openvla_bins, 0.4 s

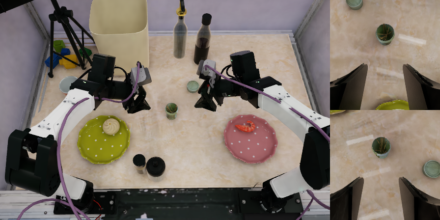R 114 -42 915, -83 6 55, 25 -85 47, 51. L -64 -36 913, 83 4 56, 27 84 -47, 52. Camera 953, -1 -48 -88

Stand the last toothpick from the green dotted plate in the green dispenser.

done
